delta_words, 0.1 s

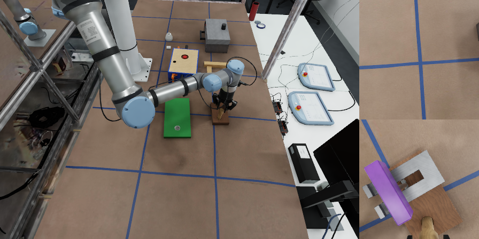R 254 872 695, -1 100 -2, 87 0 -49, 42. L 215 738 1932, 12 99 -3, -15 -1 -99, 88. Camera 986, 1 82 58, 100 -1 0

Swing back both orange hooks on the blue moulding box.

R up 23 near 1 tipaway 0 close 1
